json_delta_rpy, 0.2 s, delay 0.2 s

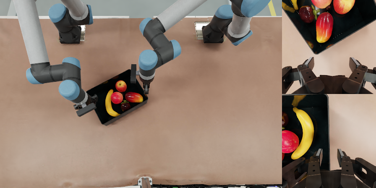R 567 -302 145, -2 3 -100, 47 -88 -4, 32. L 464 19 197, 0 1 -100, -100 4 0, 74. Camera 808 -20 1087, -31 1 -95, 1 100 1

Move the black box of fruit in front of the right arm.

{"right": {"position": {"x": -0.4, "y": -0.4, "z": 0.7}, "rotation": {"roll": 0.0, "pitch": 0.0, "yaw": 0.1}}, "left": {"position": {"x": 0.3, "y": 0.9, "z": 0.9}}}
